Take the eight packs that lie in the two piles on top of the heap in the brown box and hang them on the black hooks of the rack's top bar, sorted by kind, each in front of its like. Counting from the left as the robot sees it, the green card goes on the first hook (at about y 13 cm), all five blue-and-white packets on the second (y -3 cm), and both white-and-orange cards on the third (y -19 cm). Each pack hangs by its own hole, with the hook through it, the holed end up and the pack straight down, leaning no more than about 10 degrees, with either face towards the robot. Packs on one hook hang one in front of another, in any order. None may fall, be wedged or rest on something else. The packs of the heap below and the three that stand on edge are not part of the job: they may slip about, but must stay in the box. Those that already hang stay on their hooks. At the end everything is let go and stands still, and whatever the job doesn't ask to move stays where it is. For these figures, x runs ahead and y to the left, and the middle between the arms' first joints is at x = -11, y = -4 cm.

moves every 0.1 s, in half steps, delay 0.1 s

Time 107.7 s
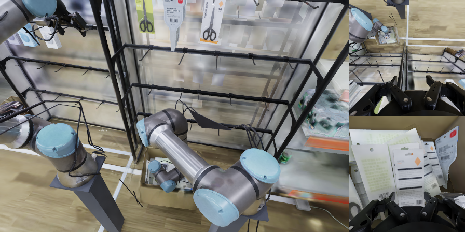C544 R490822412526596511594478474088 L399577453506588547401499515087

R418486587523478503500
R417490590523478503500
R419494589523478503500
R429496576519480503500
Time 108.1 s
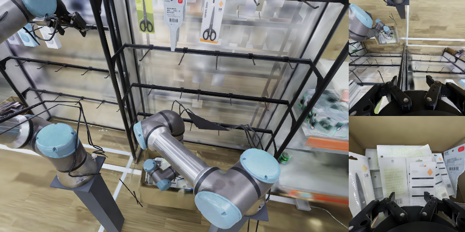C544 R480821422523595522596481480088 L399577453506588547401499515087

R437496566516482502500
R457498547512488502500
R472498531508492501500
R487500518504496499500
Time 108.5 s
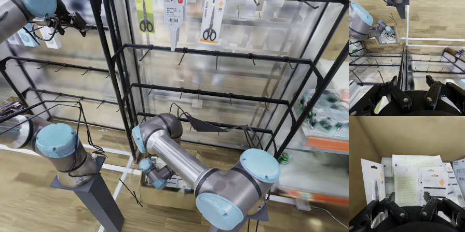C544 R473821430520593530598483486088 L399577453506588547401499515087

R493500509
R497500505
hold
hold
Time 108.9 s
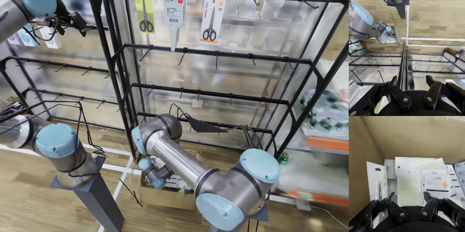C544 R472821431520593531598483486088 L399577453506588547401499515087

hold
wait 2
R505510503500500502500
R507522507501500504500
R509528509
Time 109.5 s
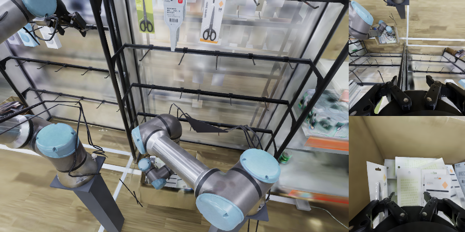C544 R473821431520593531598483487088 L399577453506588547401499515087

R510530511
R509526509
R511520508
R511518506
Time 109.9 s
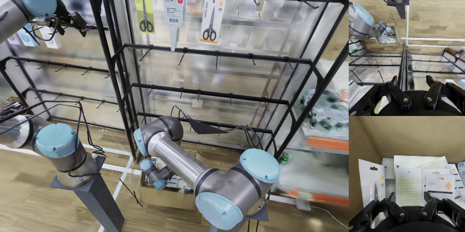C544 R474825432519593531598484487088 L399577453506588547401499515087

R509518507
R507514505
R505510505
R503506504500500500487
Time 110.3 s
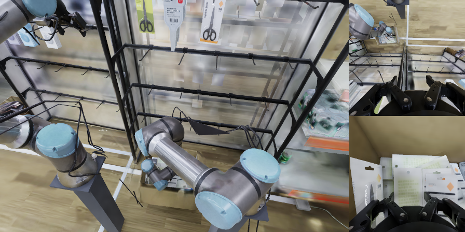C544 R475826433519593531598484487088 L399577453506588547401499515087

R502504502500500500487
R502502502500500500487
hold
R501496494500500500489
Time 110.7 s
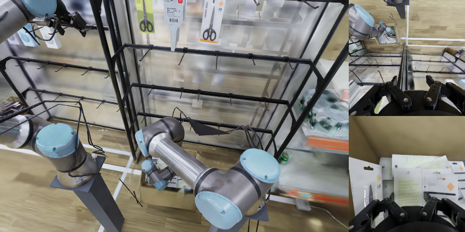C544 R475826433519593531598484487084 L399577453506588547401499515087

R499498494500500502492
R498494490500500502495
R500490484
R498490486
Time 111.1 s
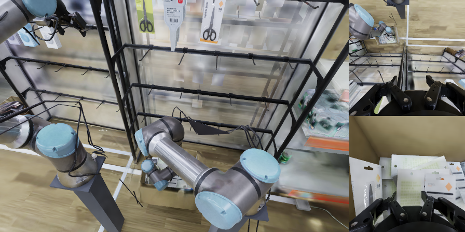C544 R475826432520593531598484487075 L399577453506588547401499515087

R497490490
R495490495
R496492499
R496494501
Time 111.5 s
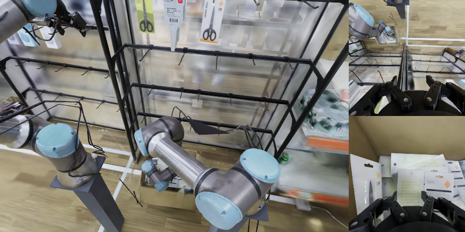C544 R476825430519593531598484487075 L399577453506588547401499515087

R496494503
R496482503502500500500
R496468501506500499500
R498446498510500498500
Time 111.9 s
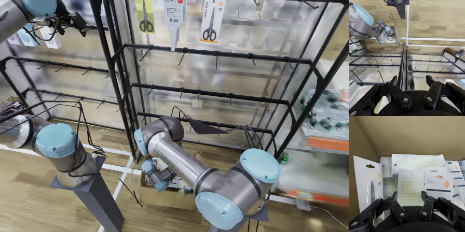C544 R475823430519593532598485487075 L399577453506588547401499515087

R497426496514500498500
R500398502512498498500
R502374510510498498500
R503344518508498501500
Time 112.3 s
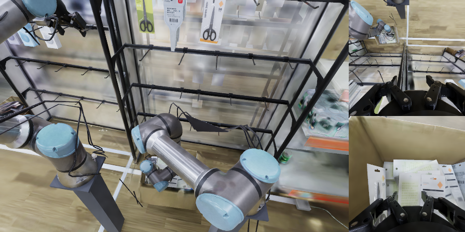C544 R475814430519591536598485486075 L399577453506588547401499515087

R504318526
R507312529
R508314529
R508346525
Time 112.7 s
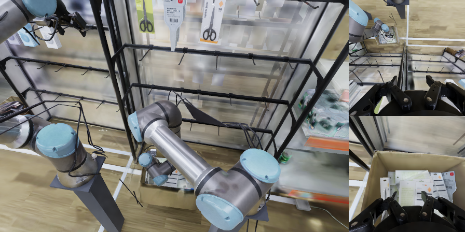C544 R475792433518590539598486487075 L399577453506588547401499515087

R507376519
R506420513
R505452507
R503476506
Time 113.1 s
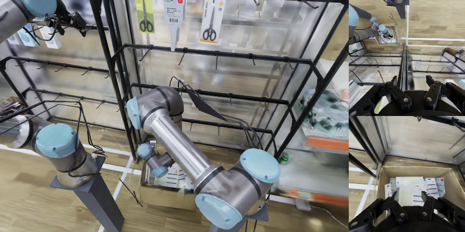C544 R475778435518590539598486486075 L399577453506588547401499515087

R503490504
R502496502
hold
hold
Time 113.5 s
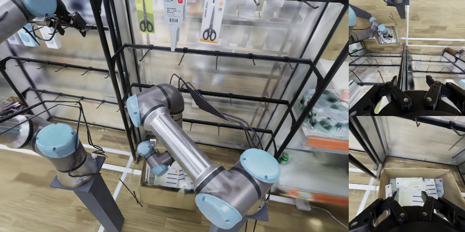C544 R475776436518590539598486486075 L399577453506588547401499515087

hold
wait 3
R499516496500500502512
R497532492500500502512
R494568485496500501512
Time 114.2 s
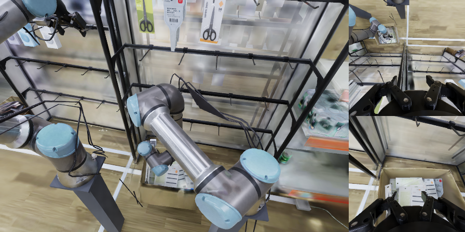C544 R475777436518590539598486486075 L399577453506588547401499515087

R490598475494500501512
R487634466492500499500
R483662456490502500500
R483668456490502500500
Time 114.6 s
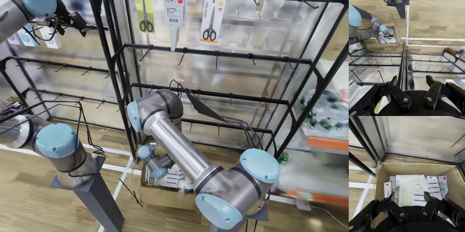C544 R474789433518591537598486487088 L399577453506588547401499515087

R485664456488502500500
R488636461490500500500
R491610467492500499500
R494574477
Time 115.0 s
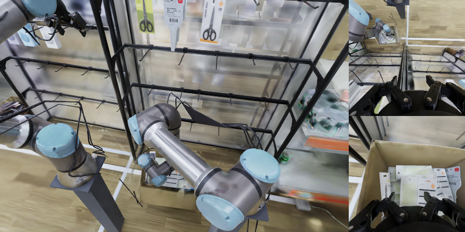C544 R472807429519593533598485487088 L399577453506588547401499515087

R496546484
R498526490
R499514492
R499508494
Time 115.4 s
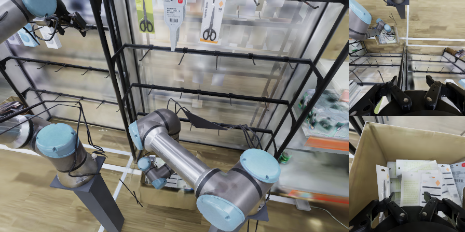C544 R472812428519593532598485487088 L399577453506588547401499515087

R501506494
R501504494
R501504496
hold
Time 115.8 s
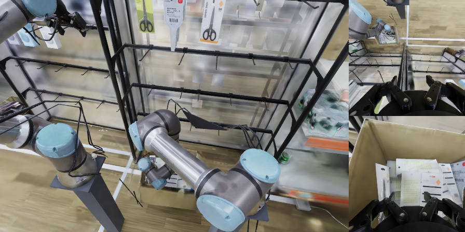C544 R472813427519593531598485487088 L399577453506588547401499515087

hold
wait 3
R513502494500502498500
R530508487497506496500
R559516473495510495500
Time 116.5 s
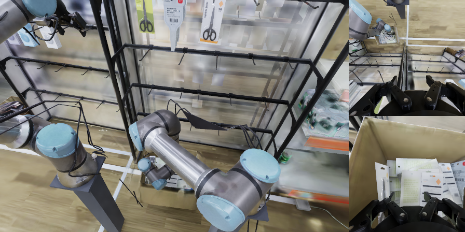C544 R472813426519593531598485487088 L399577453506588547401499515087

R585524461493514491500
R602530452490518489500
R613534446488520488500
R606534449490518489500
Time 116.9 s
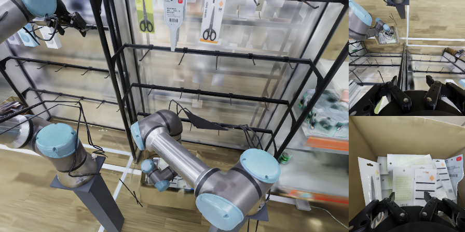C544 R482816422524593527596481481088 L399577453506588547401499515087

R595534457491516491500
R570536471493512493500
R550540484495508495500
R534536495
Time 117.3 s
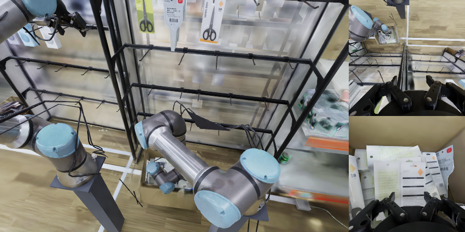C544 R492821417529593522594477476088 L399577453506588547401499515087

R520532501
R516522502
R518512501
R520506501
